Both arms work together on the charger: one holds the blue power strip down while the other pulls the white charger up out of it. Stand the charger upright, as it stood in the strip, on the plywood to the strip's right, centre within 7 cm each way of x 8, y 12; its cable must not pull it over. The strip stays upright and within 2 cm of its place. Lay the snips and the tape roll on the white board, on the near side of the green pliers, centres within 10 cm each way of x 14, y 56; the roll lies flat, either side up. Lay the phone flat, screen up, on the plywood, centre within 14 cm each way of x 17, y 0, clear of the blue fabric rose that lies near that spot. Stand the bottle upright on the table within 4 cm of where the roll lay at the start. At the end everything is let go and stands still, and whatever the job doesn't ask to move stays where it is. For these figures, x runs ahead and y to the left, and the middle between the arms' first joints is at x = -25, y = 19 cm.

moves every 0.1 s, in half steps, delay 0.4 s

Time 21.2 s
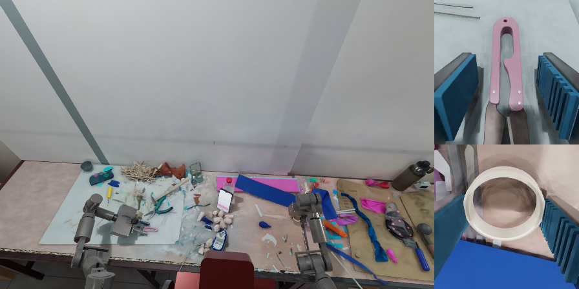C548 R613796383502598518400500508049e605741310 L406793368576565493491500400040e367733314

R408442477504500547500 L601436495498500472500
R398448475505500552500 L601438495498500472500
R395450472504500554500 L603438496496500471500
R395452472504500554500 L604436498496502471500e554540504
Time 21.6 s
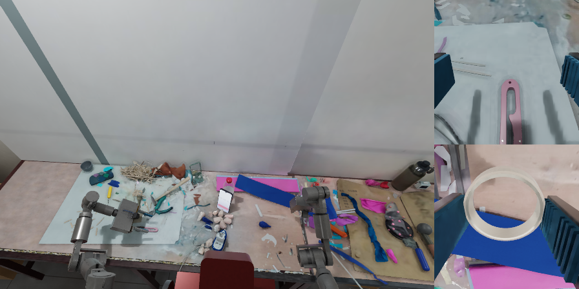C548 R604778380486597519402484508049e604739313 L419777368583555493492499400074e367735311

R395450472506500553500 L603436496498502472500e559540503
R395450472505500552500 L606438496498500472500
R396450474504500554500 L607446494497500473500
R396450474504500554500 L607452494498500474500
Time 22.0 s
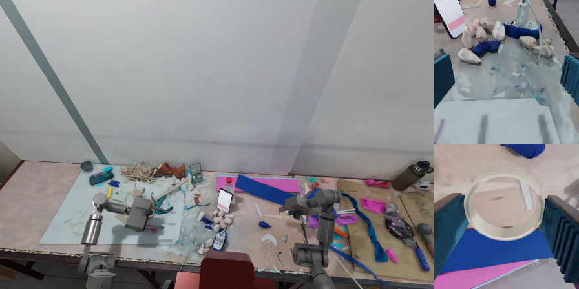C548 R584768376453585522414450508049e600741312 L439764367592537492491499400074e373741311

R396448471504500554500 L609460494497500476500
R396448471504500554500e449536447 L612468493498500479500
R402452473503500551500e458536439 L616478491498500482500
R406456473504500549500 L617486490497500483500e590524490
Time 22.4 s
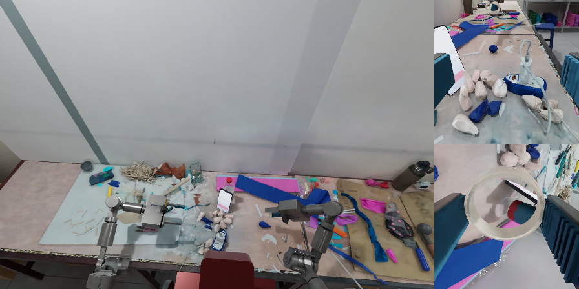C548 R561757369423558525441419505049e589746307 L462751366598517491491499400074e386749311

R432468479503500534500 L617492490499500484500e593520489
R458480487499500522500 L620492489499500484500
R481490496500500510500e516518474 L606494489500500490500
R497496498e538520480 L590494490499500494500
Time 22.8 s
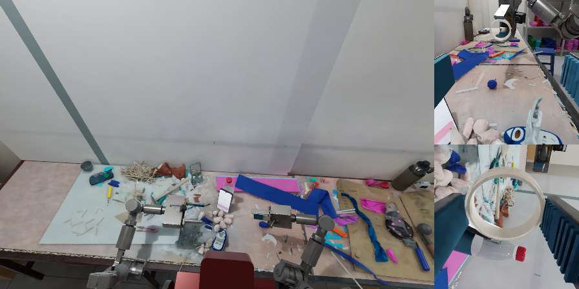C548 R536745363405518526482402502049e577753296 L490745364600500491491499400074e404755310

L561494494
L535496495
L516498499
Re517508493 L504500501e488498506
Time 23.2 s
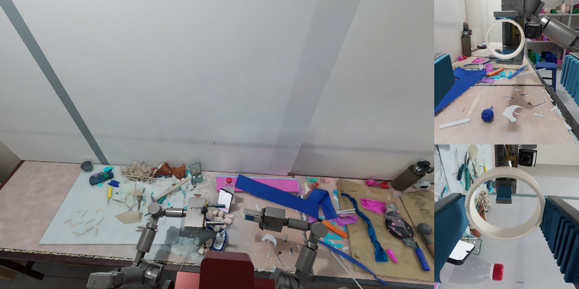C548 R531742361404509526491400501049e573756291 L513744363599492492491499400074e419757308

Re517508493 Le487500505
hold
hold
hold
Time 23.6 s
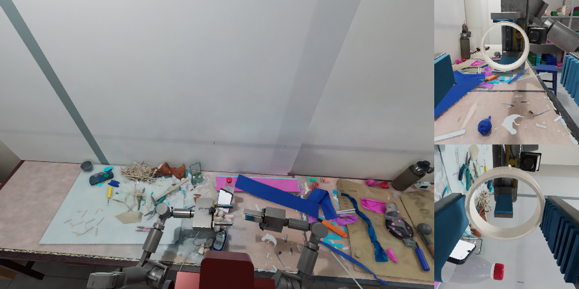C548 R531741361404509526491400501049e576757290 L518744362599492491491499400074e422757308

hold
hold
hold
hold
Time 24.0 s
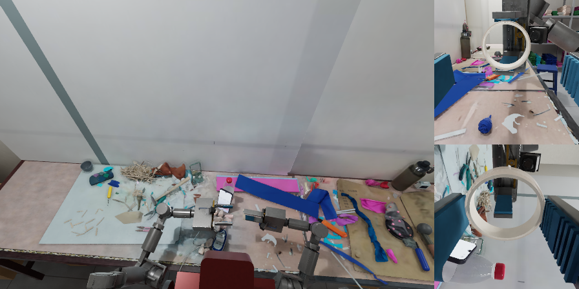C548 R531742361404509526491400502049e577757289 L518744362599492491491499400074e421756309

hold
L511498498500500500495
L521496498500500500495
L541494497500500500493
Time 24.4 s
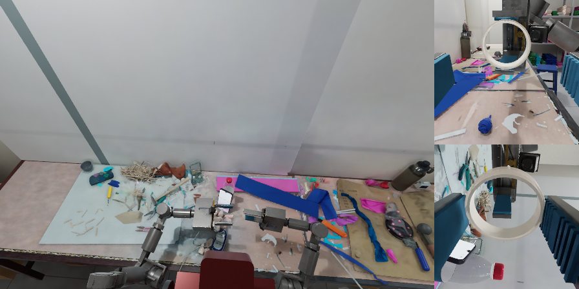C548 R531742361404509526491400501049e577758289 L518744362599492491491499400074e421756309

L557492496500500500494e515492513
L553492494e508490516
L545494495
L528496498
L516498499
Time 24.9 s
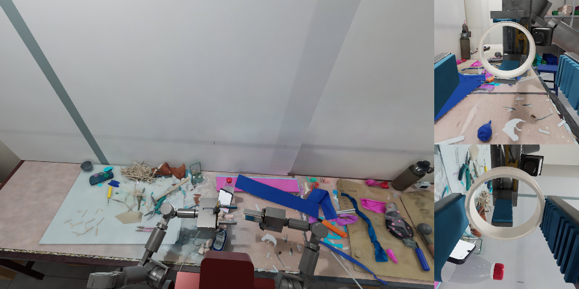C548 R531742361404509526491400501049e577758289 L524743361599492491491499400067e424756309

L506500499500500500495e488496511
L500500500500500500495e483498510
L500500500500500500490
L500500500500500500490
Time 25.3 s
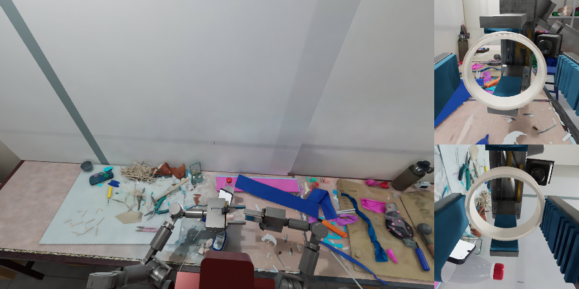C548 R531742361404509526491400501049e577758289 L533741361599492491491499400066e427754311

L500500500500500500490
L500500500500500500490
L500500500500500500490
L500500500500500500490
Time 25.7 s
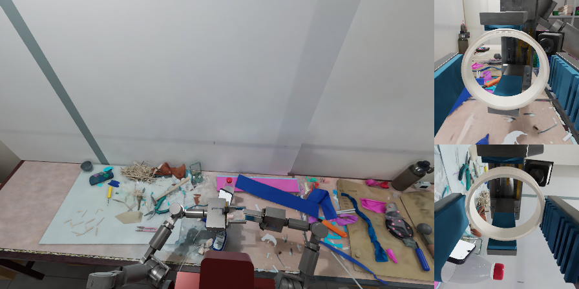C548 R531742361404509526491400501049e577758289 L533742361599492491491499400054e425754312

L500500500500500500495
L500500500500500500495
L500500500500500500495
L500500500500500500505
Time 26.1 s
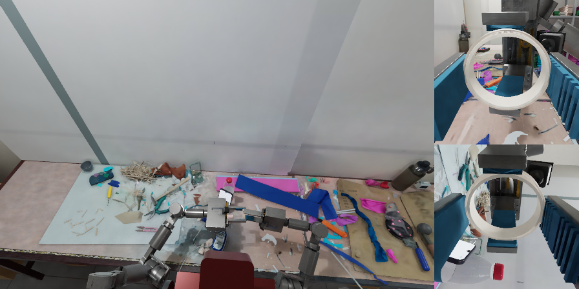C548 R531742361404509526491400501049e577758289 L533742361599492492492499400049e425754312

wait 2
R500502500500500500518
R500500500500500500518
R500500500500500500505
hold
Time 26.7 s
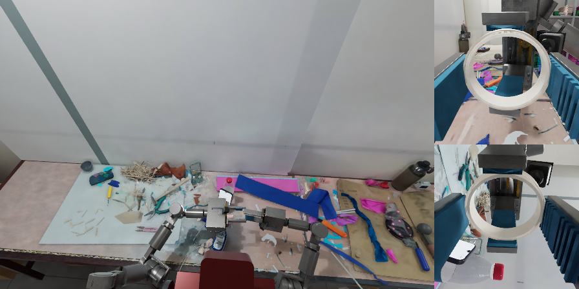C548 R531742361404509526491400501049e577758289 L533742361599492492492499400049e425754312

hold
hold
R511498498 L492502501
R523498494 L484502501
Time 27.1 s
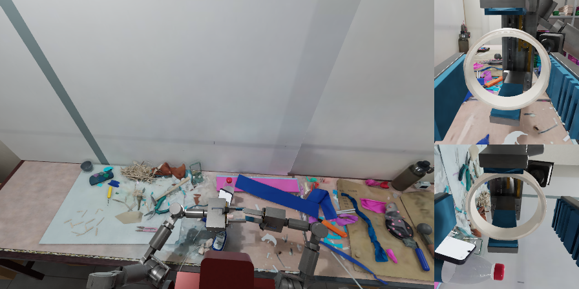C548 R531742361404509526491400501067e578758289 L533742361599492492491499400049e425754312

R538504495507498497495e552510495 L461506504501500506500
R548508497512498494495e567510496 L441508507500500510500e441500510
R529532521533494477490 L414512511503500527500e412490521
R502554546554490465490 L393518513506500541500
R494560557559490461490 L385520517507500546500
R490564559560488459490e526484526 L380522518506500548500
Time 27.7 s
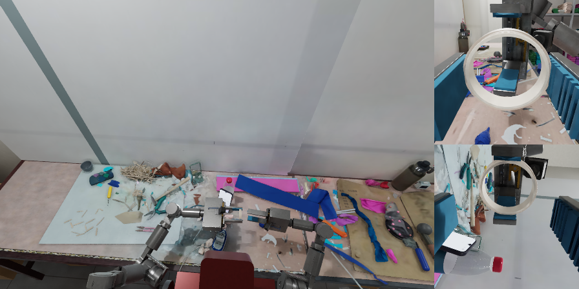C548 R539742360404510526489401497063e585758290 L525743362600495491491499400049e417753314

R490564559563488459490e525486520 L381522517506500548500
R490564559563488459490 L383526513506500548500
R489564558559488461490 L389530512506498548500e445448523
R486562558558490463492 L392534512504496549500e457452519
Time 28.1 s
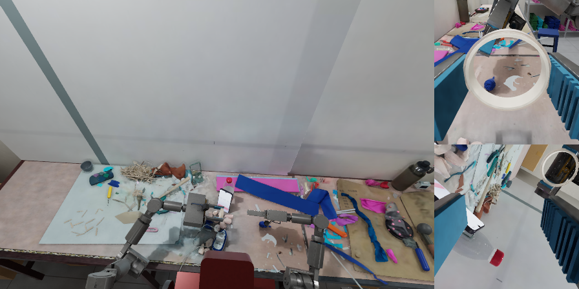C548 R538754370406524525467416458049e590756294 L504746364597524491491499400049e399748319

R473552549541494473500 L397542508503496551500
R459544537523496484500 L402548504503496551500
R464528524510496492500 L408554502502494550500
R474514513e504494508 L412560500500492552500
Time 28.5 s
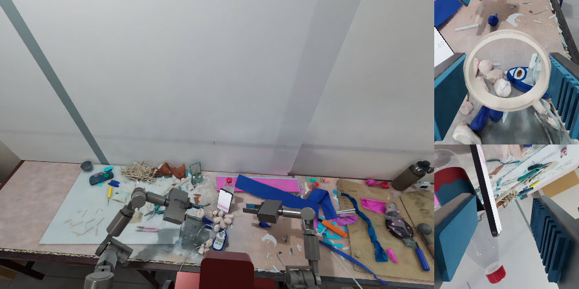C548 R536768383414539533452459422036e592754297 L479752367581558494493499400049e384737325

R487506505e513498502 L415564496501492554500
L419568494500490552500
L420568495500490552500
L421568494500492552500
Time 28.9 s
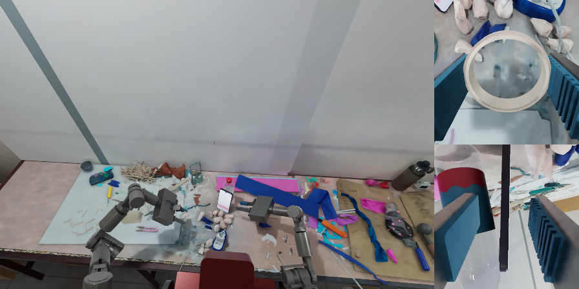C548 R529776390417542536451477416034e589753299 L458763367553584497498498400049e379728328

L442566496501494537500
L463568496500496524500
Re516500499 L482550497501498513500e519536487
Re518500498 L496532499e515534486
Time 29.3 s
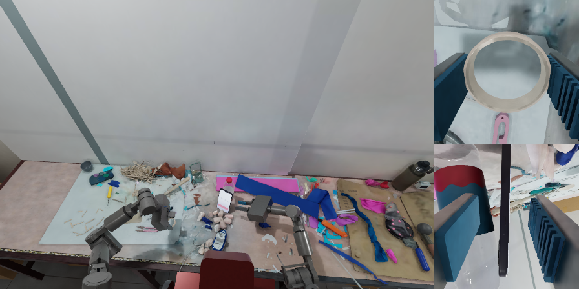C548 R528776391417543536451478415034e591752300 L439778366516599500506499400049e379725331

L501516498
hold
hold
hold
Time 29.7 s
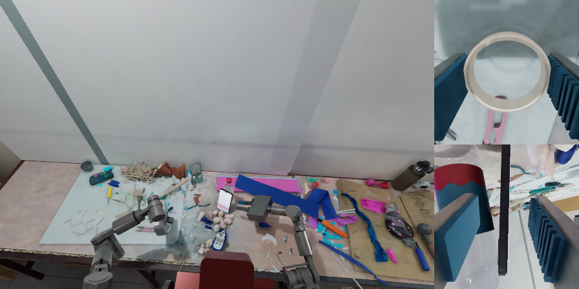C548 R528776391417543536451478415034e592752300 L432791366500600501508501400049e383730330

hold
hold
hold
hold
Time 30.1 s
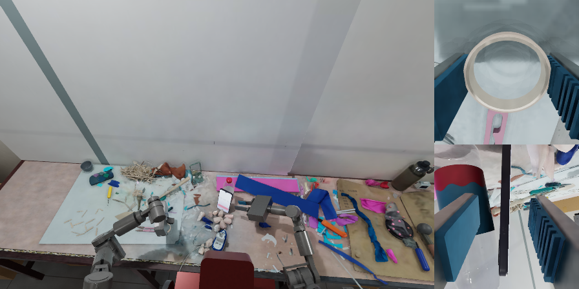C548 R528776391417543536452478415034e592752300 L433791366499600501509501400049e383731329

R492504504500500500493 L500506500500500500490
R484506508500500500493 L500514500
R472510512500500500493 L500522500
R461516517502500501494 L500528500
R462516515 L500526500e511522488
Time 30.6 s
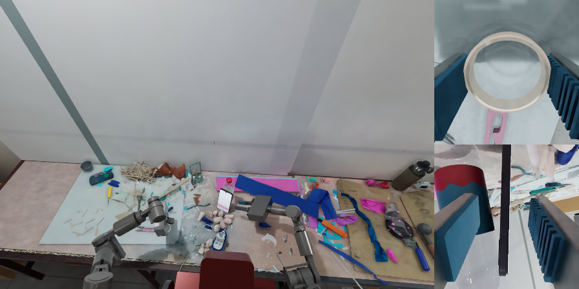C548 R528777391417543536451477416032e592752300 L433791366500600501509501400049e383731329

R466516513 L500520500e512522489
R472512512 L501514498
R475510512e500488514 L500508500
R481508509e506490512
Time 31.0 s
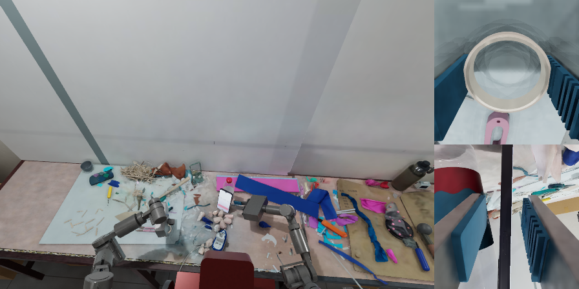C548 R521780394417542537451477416024e589750302 L433797366500600501508501400049e383734328

R489506505
R496502502500502500493 L500500500500500500518
R500500500500500500493 L500500500500500500518
R499498502500500500488 L500500500500500500506
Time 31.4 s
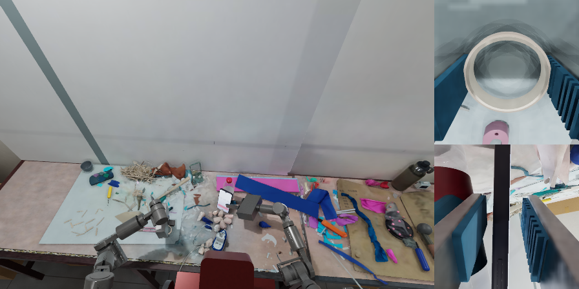C548 R515783396417542537451477416024e587748305 L433799366500600501509501400049e385736326

R500500500500500500489
R500500500500500500493
R500500500500500500495
R500500500500500500495
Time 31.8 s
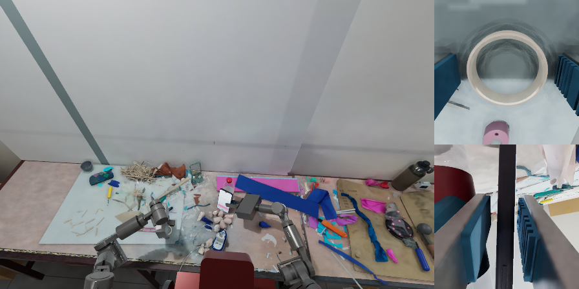C548 R515783397417542537451477416010e587747305 L433799366500600501509501400066e385736326

hold
hold
hold
hold
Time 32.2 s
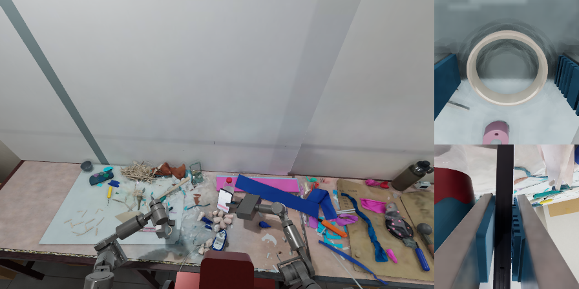C548 R514783397417542537451478416009e587747305 L433799366500600501509501400066e385736327

R500488500 L501490498
R498478499 L502480497
R498458499 L505456493
R500440497 L507438493
R506434492 L507434493
R512436489e528498502 L509432491
R539452469e548512484 L506452495
R564468450 L504470498
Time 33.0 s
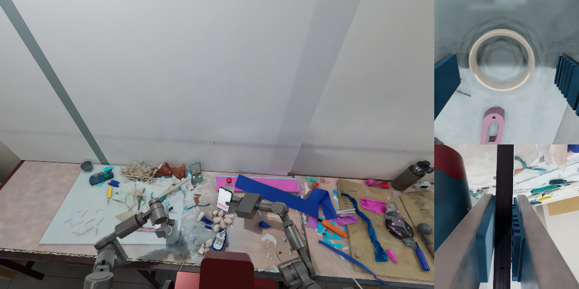C548 R514777396417543537451477416009e588748305 L433792365499600501509501400066e385734328

R569486441488502499492 L501486498
R562498436478502499492
R550508435466504500492
R540516435453506501492
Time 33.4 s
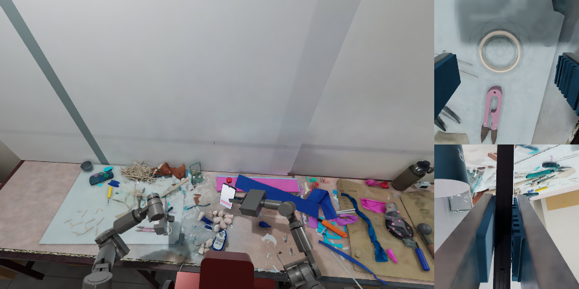C548 R522763389417542536451477416009e596749302 L435780363499600501509501400066e386730332

R530522433443506501492
R524528431436508501492
R521528432434508500492
R521528432433508502492
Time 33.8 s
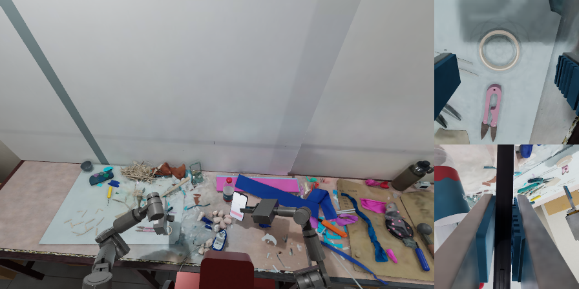C548 R533765375418551526449455427009e604752298 L435779363500600501509501400066e386729332

R521526432433508502492e497498505
R519526431433508502492e493500503
R516528435437508502492
R517532441442506503492
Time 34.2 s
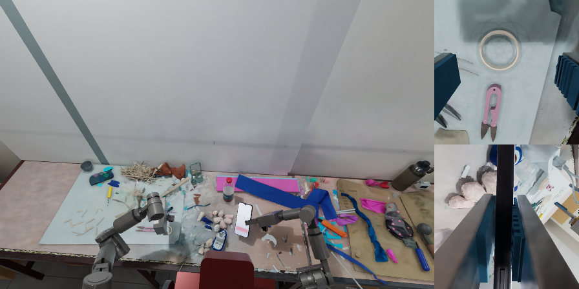C548 R537770361419558506446428457009e606751298 L435779363500600501509501400066e386729332

R510542461462504502492
R505550479480502501492
R502538490490500500493
R501526498
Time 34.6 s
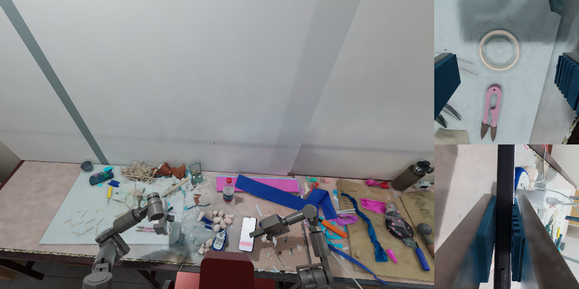C548 R542776347417554483445416501009e606751299 L435779363500600501509501400066e386729332

R499512502
hold
hold
hold
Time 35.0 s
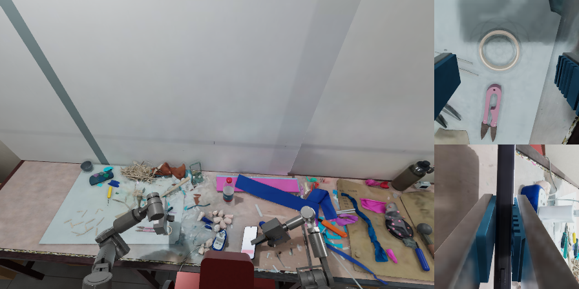C548 R543785342417551476446417515009e606752297 L435779363500600501509501400066e386729332

R500516500
R500532500
R501530498
R500520500
R500510500500500500540
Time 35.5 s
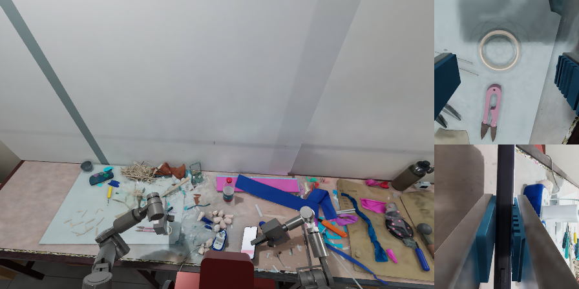C548 R543788343417550477446417514009e606752298 L435779363500600501509501400066e386729332

R500502500500502500540
R500500500500502500529
R500500500500500500509
hold
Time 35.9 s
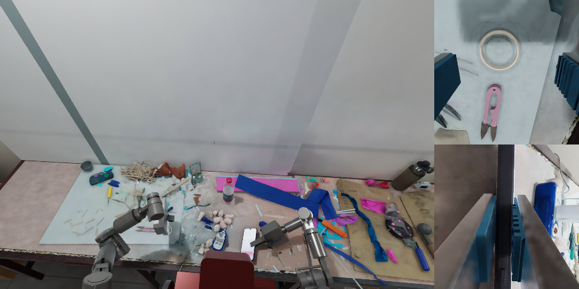C548 R543792342417550477446417514028e605752297 L435779363500600501509501400066e386729332

hold
hold
hold
R512502496
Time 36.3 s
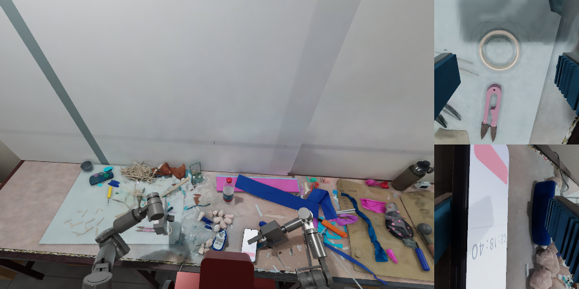C548 R543792343417550477446417514057e606752297 L435779363500600501509501400066e386729332

R525502493
R527500492
R527500492
R529500493
R529500493
R515500496
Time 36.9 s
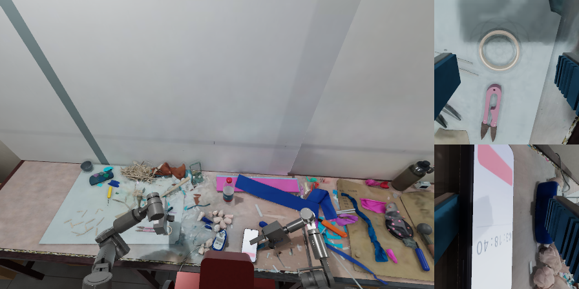C548 R547792342417550477446417514057e607752296 L435779363500600501509501400066e386729332

hold
hold
hold
R503482500
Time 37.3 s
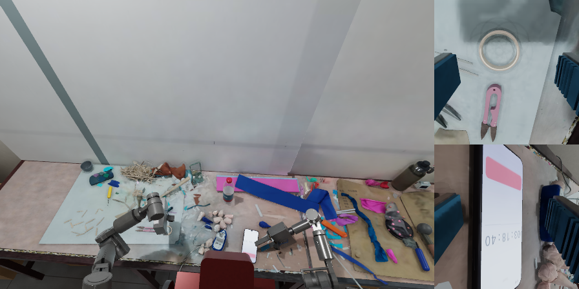C548 R552792341417550478446417514057e610752295 L435779363500600501509501400066e386729332

R503466500
R501444508508500499518
R500424517514498498518
R494440540533498494500
R487460560552498492500
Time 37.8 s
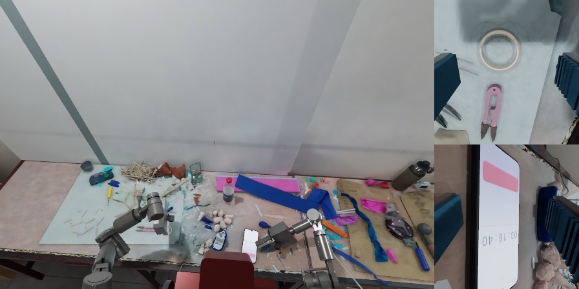C548 R552790340417550477446417514057e611752295 L435779363500600501509501400066e386729332

R482470568557498491500
R480474574563498490500
R480476574564496489500
R478476573564496489500
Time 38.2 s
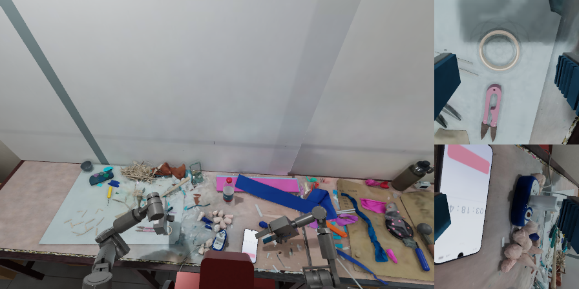C548 R552776347418556487443418498074e611751296 L435779363500600501509501400066e386729332

R478474573563498490500
R478474573563498490500
R480476574563498490500
R480476574563498490500e468518480
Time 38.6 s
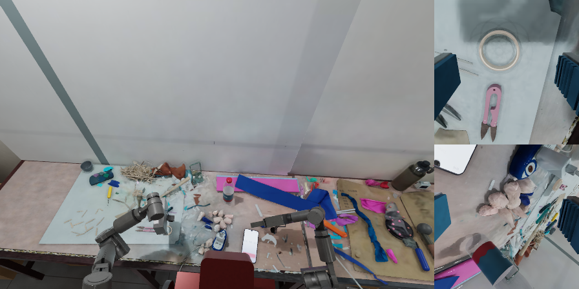C548 R547770365424562518438437454074e609752295 L435779363500600501509501400066e386729332

R477476572560498491500e464516482
R473478569557498491500
R470492564542498495500
R462504554527500497500
